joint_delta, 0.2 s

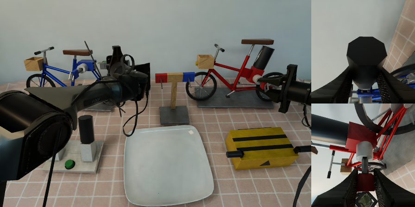R joints -25 123 -71 95 62 -35, 496 -314 126, 71 64 -30, -33 -8 -94, 24. L joints -29 128 -95 88 51 -15, 568 163 157, 86 41 -30, -34 2 -94, 36. Camera 15 16 541, 70 1 -72, 0 -100 -2

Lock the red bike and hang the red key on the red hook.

R500500500500500500476 L506495515511494487464
